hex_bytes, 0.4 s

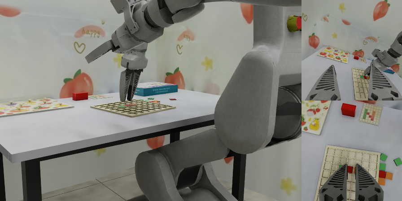R -87 198 1170, -18 98 12, 57 1 82, 28. L -123 24 926, -54 34 77, 69 -34 64, 119. Camera 230, 0 18 98, 100 -1 0

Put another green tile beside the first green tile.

847A978028587EE687C1F800800800800800800031
